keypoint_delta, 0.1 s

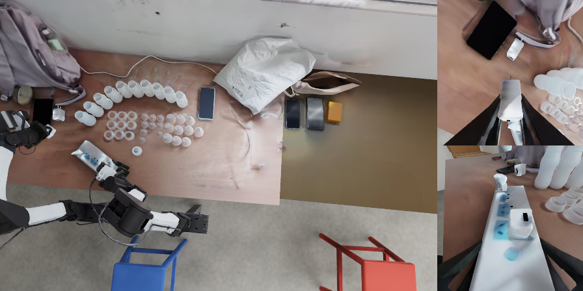R -498 1092 75, -72 46 53, 60 1 80, 81. L -718 983 225, -5 92 39, 80 -20 57, 27. Camera 1115, 0 99 17, 100 0 0

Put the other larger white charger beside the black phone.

R514518492519512516492510480 L437519502459480527498466564
